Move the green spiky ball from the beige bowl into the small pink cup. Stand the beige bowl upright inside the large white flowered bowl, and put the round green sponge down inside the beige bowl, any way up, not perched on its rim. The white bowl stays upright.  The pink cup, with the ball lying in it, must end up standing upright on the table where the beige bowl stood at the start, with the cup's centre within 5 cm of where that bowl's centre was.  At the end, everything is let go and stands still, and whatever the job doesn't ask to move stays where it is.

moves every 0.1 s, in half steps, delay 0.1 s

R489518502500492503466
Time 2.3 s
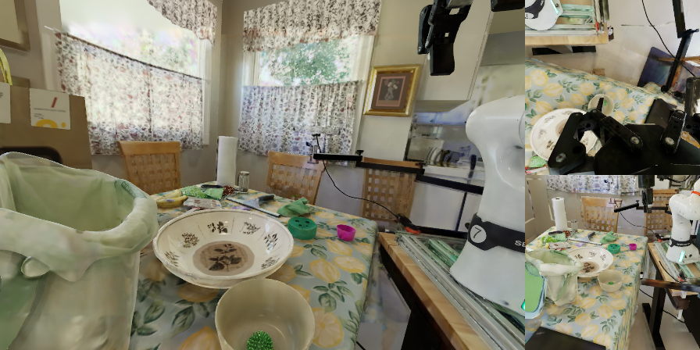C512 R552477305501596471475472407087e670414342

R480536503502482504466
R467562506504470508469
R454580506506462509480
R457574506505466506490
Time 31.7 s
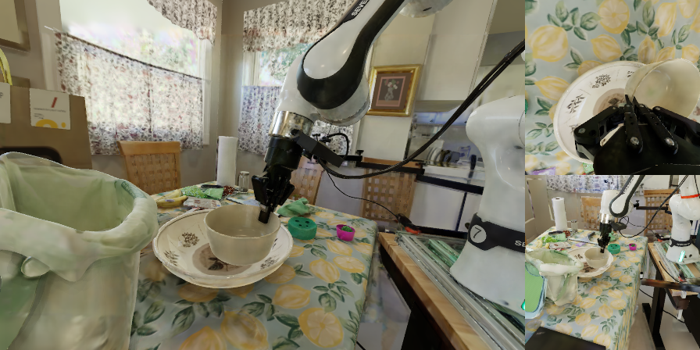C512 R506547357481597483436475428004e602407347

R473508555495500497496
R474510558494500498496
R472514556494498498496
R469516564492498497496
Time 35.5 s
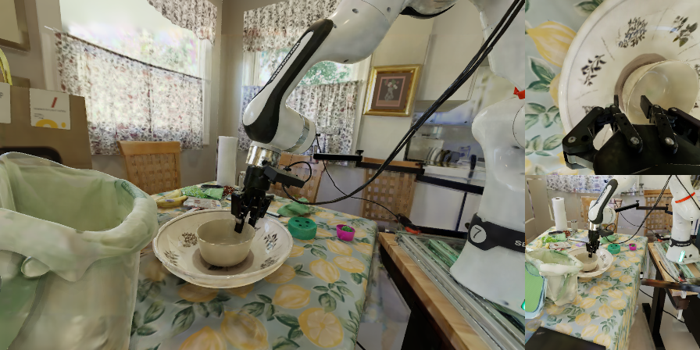C512 R495566380483596480436473428042e578421356

R504500505
R504500505
hold
hold
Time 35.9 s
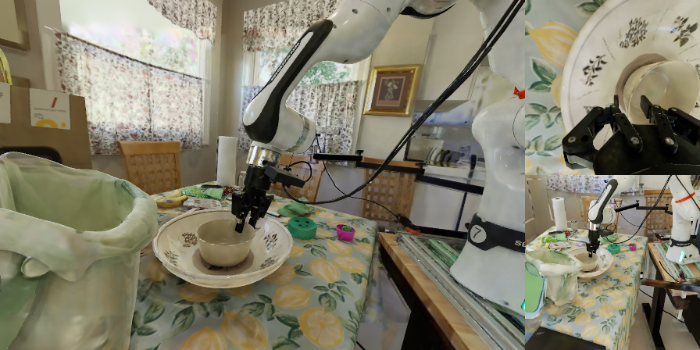C512 R496567381483596480435473429042e578421356

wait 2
R507474505
R512446511
R524412525504500498540
R536386535506500495540
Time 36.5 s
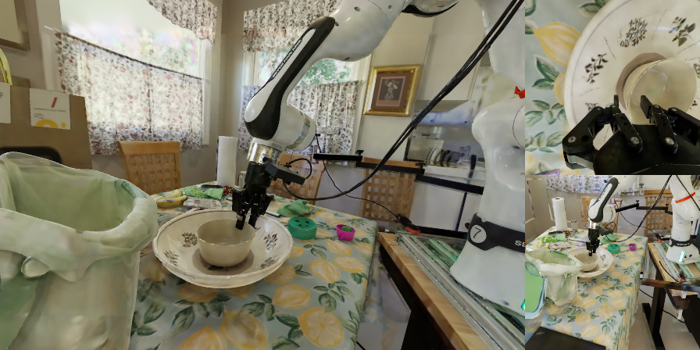C512 R496562383483597480436474428046e582419356

R554414545509500494540
R563452552510500493532
R570492557510500493522
R551512539507500493512
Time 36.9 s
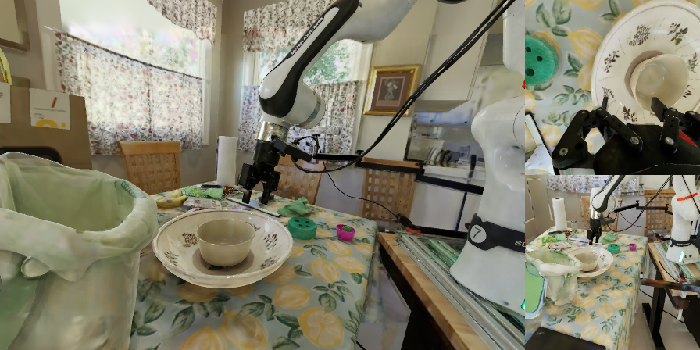C512 R503551391485598483435478427080e590413355

R547524541507500493500
R546530550510500493500
R553534564510498493500
R537528555511498495500
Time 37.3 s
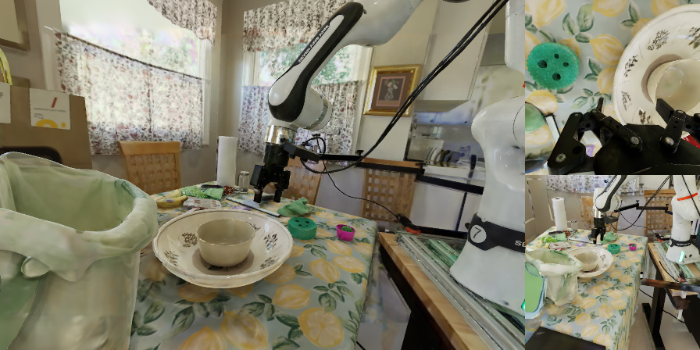C512 R512553398490599486433483427088e592413357

R538532561511498495500
R539538567513496495500
R544546576515494493500
R532540562513494495500
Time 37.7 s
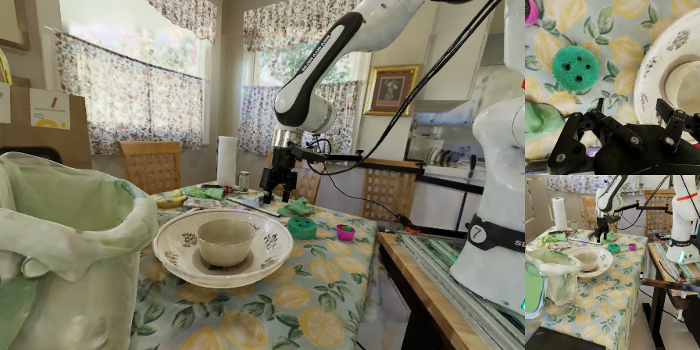C512 R520556406494599489432487428088e592413359

R534542566513494495500
R536544570515494496500
R542548579516494494500
R533542565513494495500
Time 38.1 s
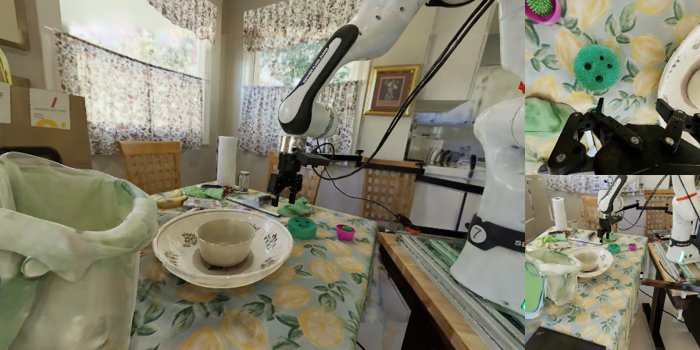C512 R526560414497600492431492428088e590414361

R525552555512492496500
R515560545512492496500
R510564541512492496500
R508564537511494498500
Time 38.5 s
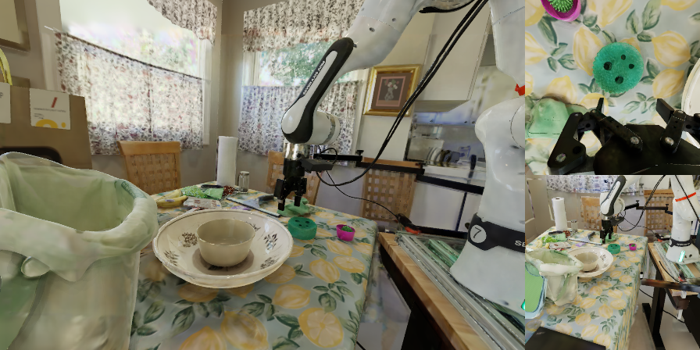C512 R531565419499600495431496427088e587416363

R501556533510494500500
R493550527507494500500
R485544521506494502500
R480540518505496503500
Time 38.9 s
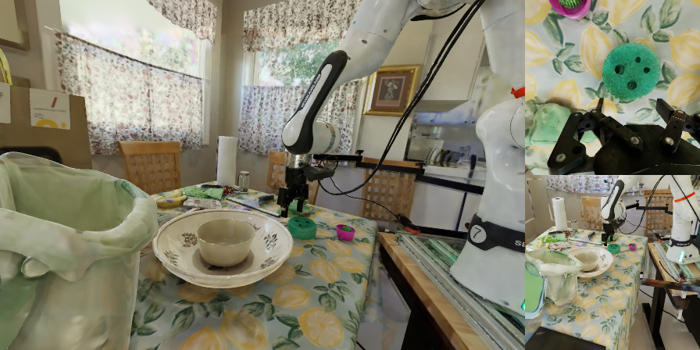C512 R535571422502600497432500427088e583420365

R477538518505496503500
R478538517505496503500
R478540517505496506500
R478538517505496506500
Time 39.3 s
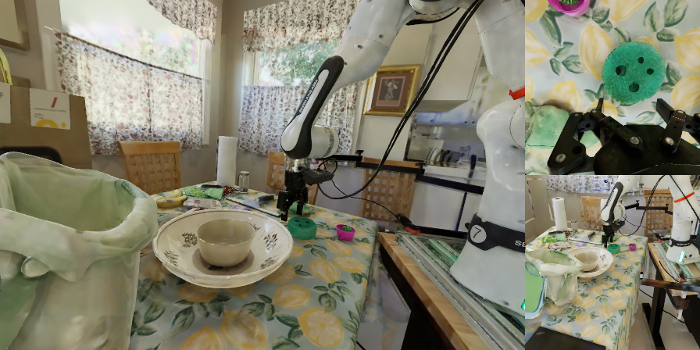C512 R534574422503600498432500427088e581421366

R478532517504496505500
R480526518505496503500
R478520517504496505500
R478518517504496505500
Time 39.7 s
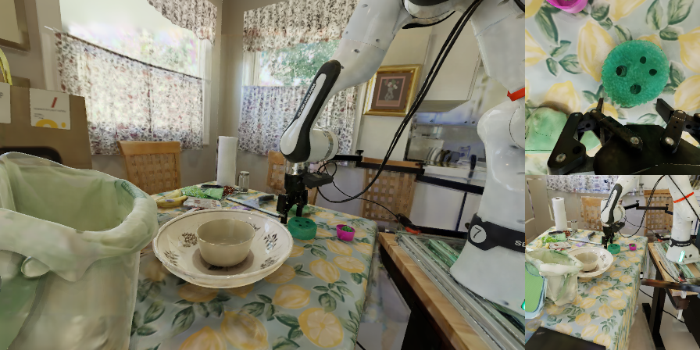C512 R534576422503600498432500426088e580422366

R480518515504496505500
R480518515504498505500
R484516513
R490514510
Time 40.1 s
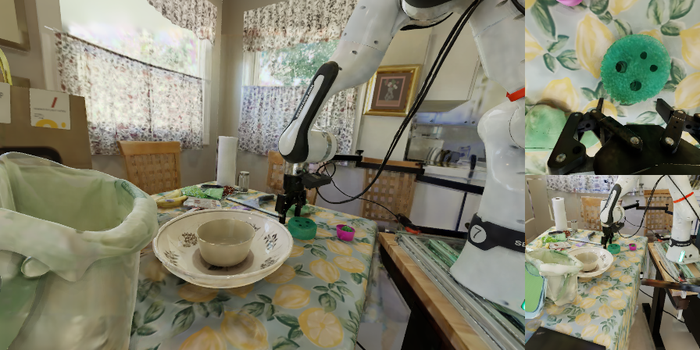C512 R532577423501600499433500426088e579423367

R495508507
R498502503
hold
R500494497
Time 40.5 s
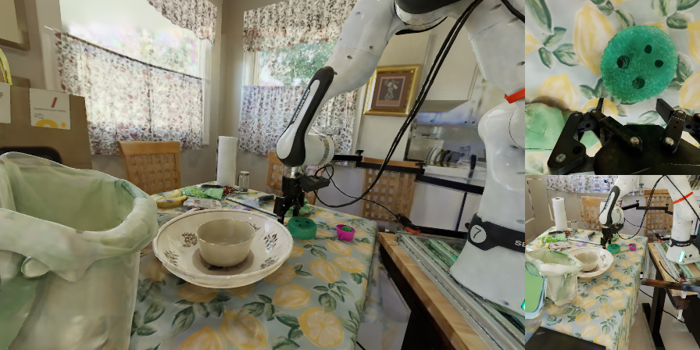C512 R532579424501600500433500426088e578425368

R500494497
R502494497
R502494497
R502496497
R502496497
R502496497
R502496497
R502496497
R502496497
R502496497
R503496495
R503498495
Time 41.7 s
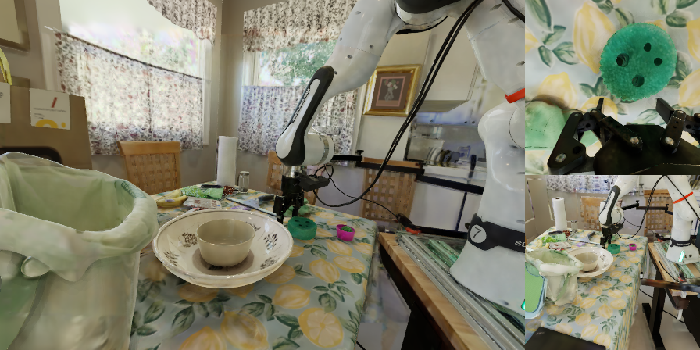C512 R531578424500600500433500426088e578425367

R505500496
R502500497
hold
hold
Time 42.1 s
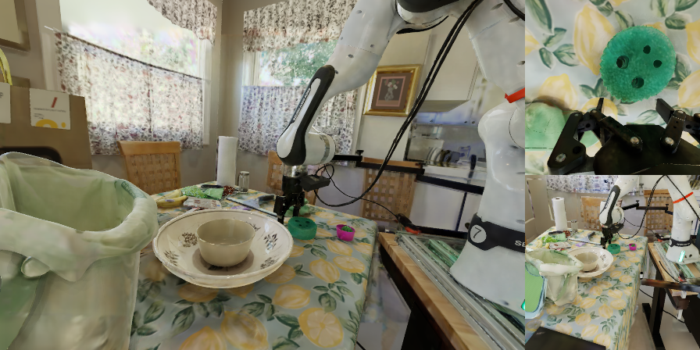C512 R532578424500600500433500426088e578424367

hold
R513500485
R524502470
R522502472
R524500473
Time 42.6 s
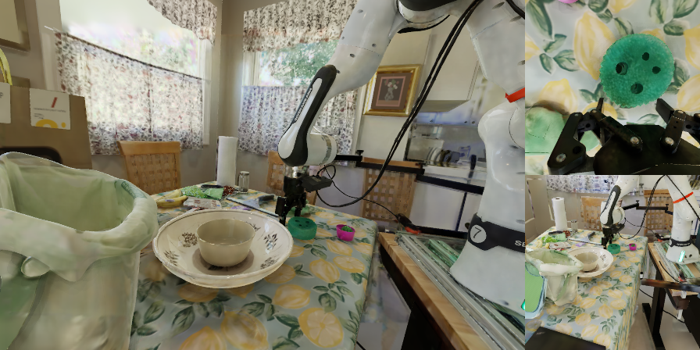C512 R534578421501600499433500426088e579424367

R523498477
R523498477
R516498484
R514498488
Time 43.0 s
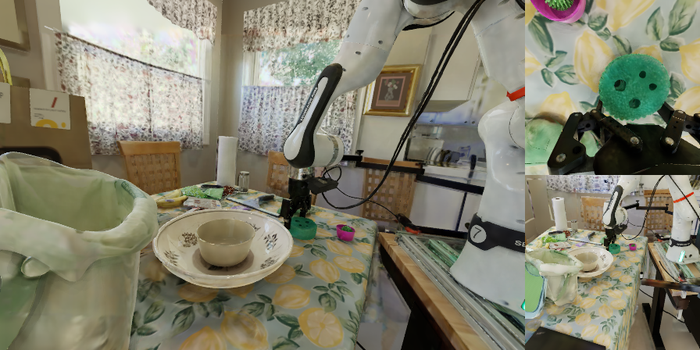C512 R537579418501600498433499426088e581422366

R513500489
R513500489
R513500489
R513500489
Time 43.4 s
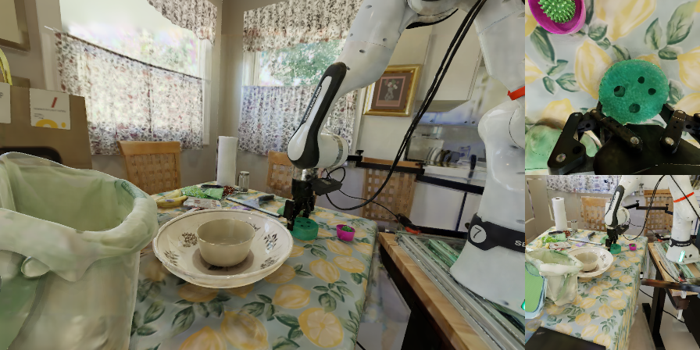C512 R540579416501600498432499426088e582421366

R510500490
R506500495
hold
R499498502504498501460
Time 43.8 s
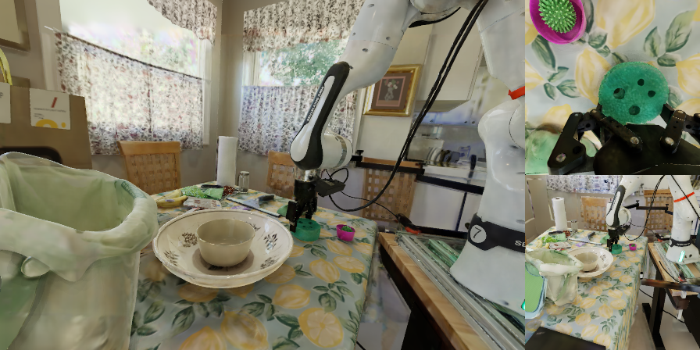C512 R541579414501600498432499426088e582420365

R498498503504498501460
R498500503503498500460
R499500502503498500460
R500500503502498501460
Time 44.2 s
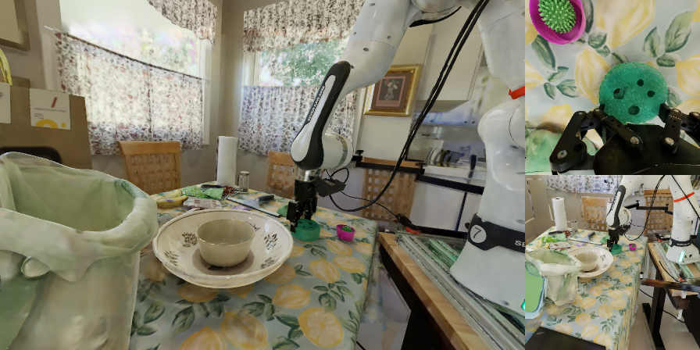C512 R541578414500600499433500426081e583420365

R502500504502498501460
R502500504
hold
hold
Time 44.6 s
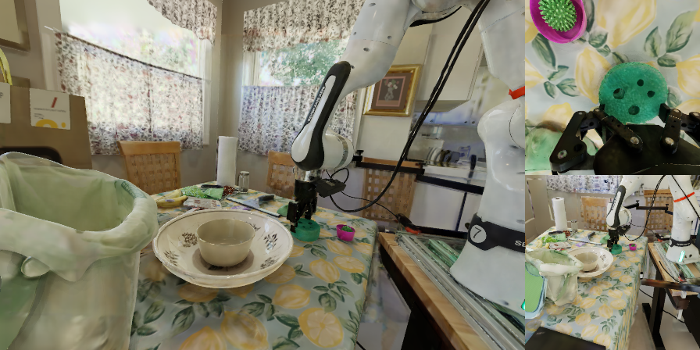C512 R541578414500600500434500425081e583420365

hold
hold
hold
R500474500
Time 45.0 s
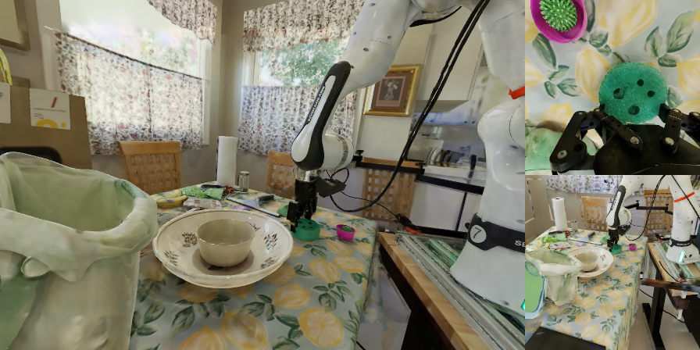C512 R541578414500600500434500425081e583420364

R498448499
R483410486
R472380468
R446374442
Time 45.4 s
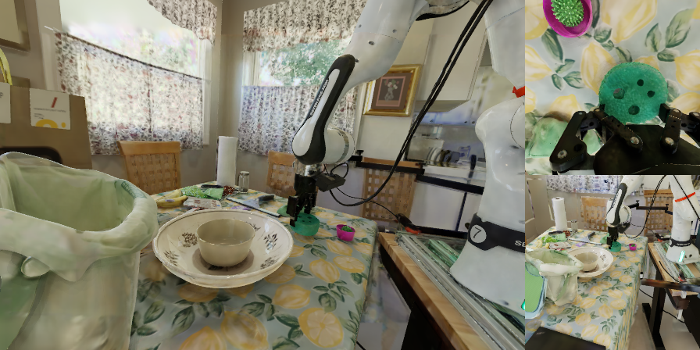C512 R539570416499600502435501424081e588416361

R431382424495504497490
R429412420495504497490
R430440429497504493490
R433460443500504493490
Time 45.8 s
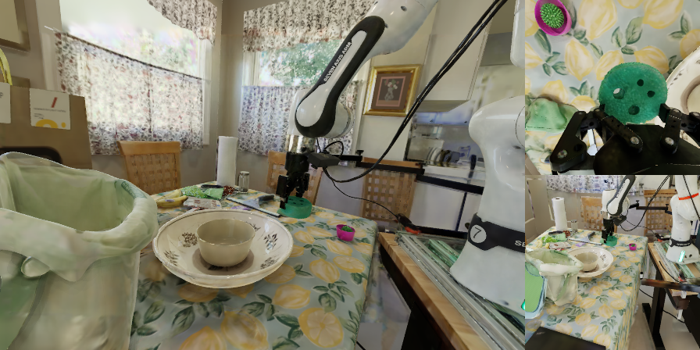C512 R528556406497600500435498424081e596410356

R456478469501504491490
R452486471501504491490
R445488466501504491490
R431490459501504491490
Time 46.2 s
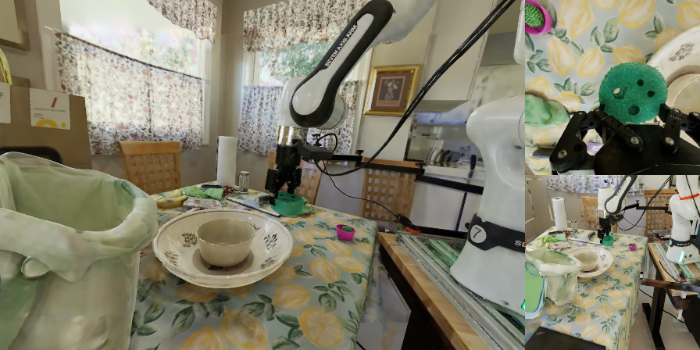C512 R519551397496600499435497424081e597409353

R445496471503504490490
R440502470503504490490
R436508469504504491490
R425510461504504491490
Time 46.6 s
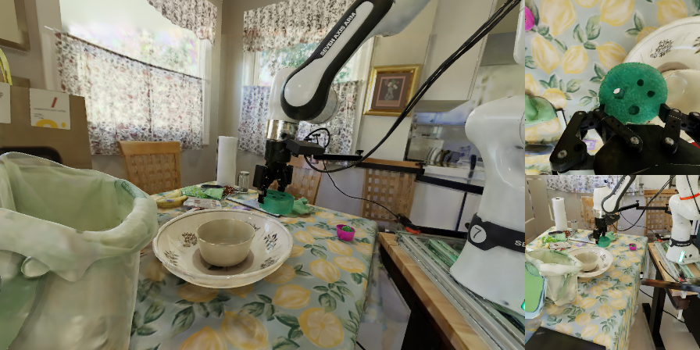C512 R511549391496600498435496424081e595410351

R440512470504504491490
R437518468503504490490
R434522465503506490490
R421524459503506490490
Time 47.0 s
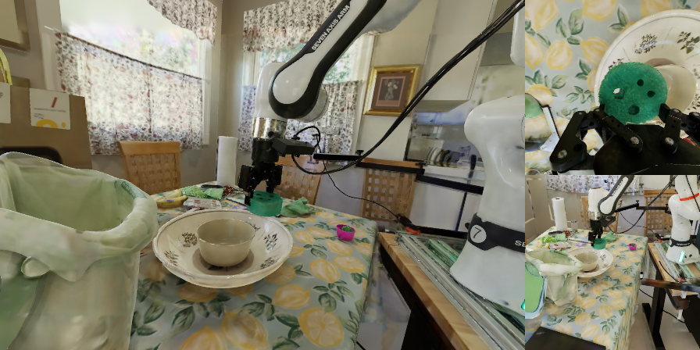C512 R503549385496600499435497424081e591412349

R437522468503506490490
R434534468501506491490
R431544466501506491490
R422552462501506491490
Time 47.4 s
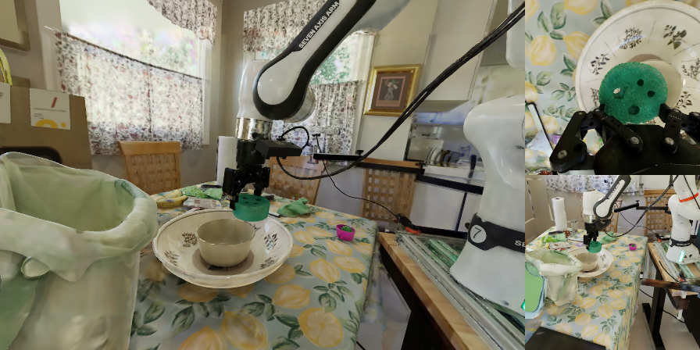C512 R493551379497600499436498424081e585416347

R436546469501506491490
R445558473501506491490
R457566482500508493490
R462568485500508493490
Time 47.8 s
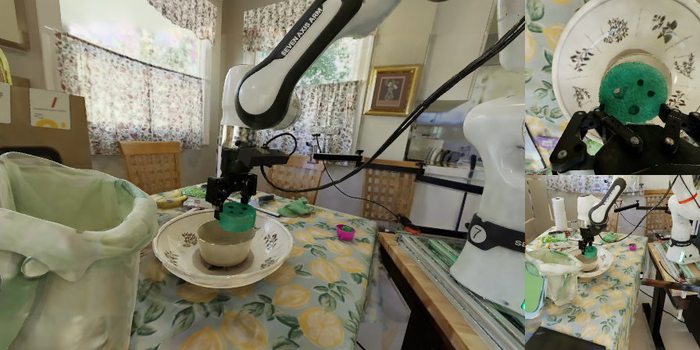C512 R487556374498600500436498423081e578420345

R464564489502506494490
R464558492501506496490
R472550495501506498490
R477544498501506498490
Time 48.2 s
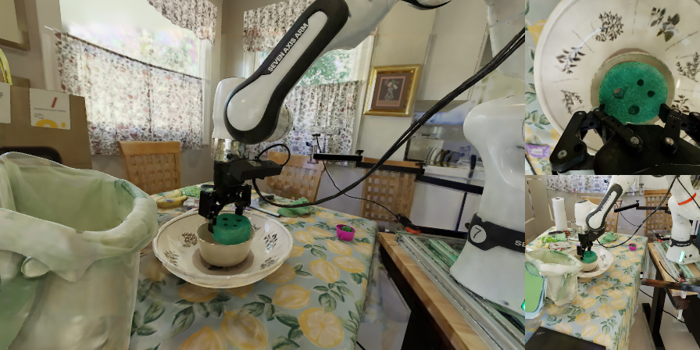C512 R484563372500600500436500424081e573425344

R483540500501506498490
R487538501501506498490
R487536501500506500490
R487536501498506499490
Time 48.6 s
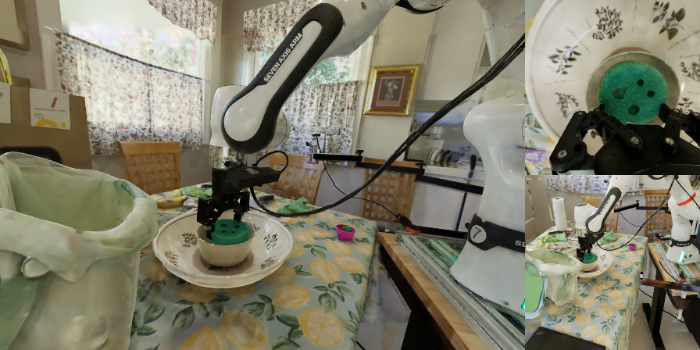C512 R484567372500600500435500424081e571427344

R487532501498506499490
R489526502
R486522502
R486518500
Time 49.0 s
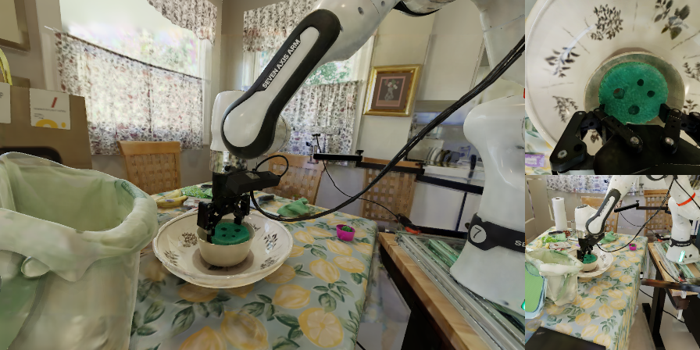C512 R484569372500600500435500424081e570428344

R486518500
R486518500
R487516501
R490512503
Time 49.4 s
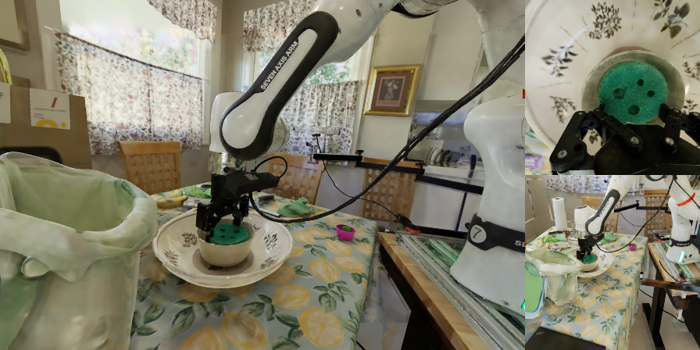C512 R483570371500600499434500425081e569429345

R494506501
hold
hold
R503496500
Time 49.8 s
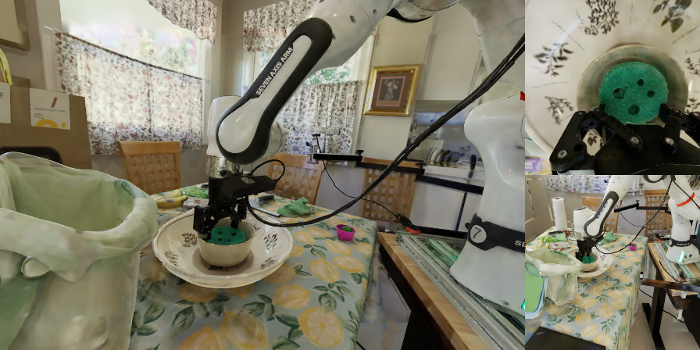C512 R482571372500600499433500426081e568430345

R503496500
R503496500
R503496500
R503496500
R503496500
R503496500
R503496500
R503496500
R503496500
R503496500
R503496500
R503496500
R504496501
R506498499
R506500499
R506500499
